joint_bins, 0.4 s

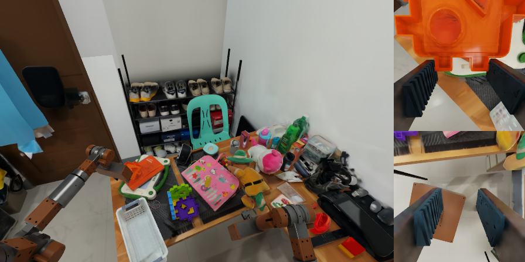R joints 100 -95 -99 -110 -2 104 -7, 340 -189 182, 28 8 -96, 27 -96 0, 35. L joints -117 -83 113 -69 -16 78 -2, 610 358 116, 23 -8 -97, -29 -96 1, 54. Torso joints 327. Base. Camera 58 -1 920, 75 -2 -66, -1 -100 1

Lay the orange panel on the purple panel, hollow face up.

128 128 128 128 128 128 128 103 145 103 141 71 166 177 70 124 128 128 128 128
